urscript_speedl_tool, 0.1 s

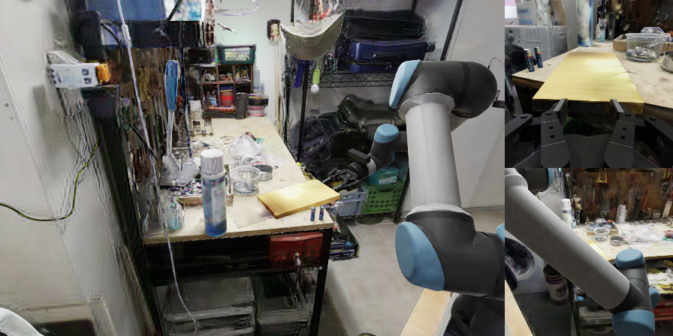R 292 544 954, -86 23 -45, -47 0 88, 49. Camera 560, -1 44 90, 100 1 0

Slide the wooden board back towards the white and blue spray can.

speedl(in_tool([0.018, -0.002, 0.062, -0.02, 0.09, 0.00]), a=5)
rq_move(108)
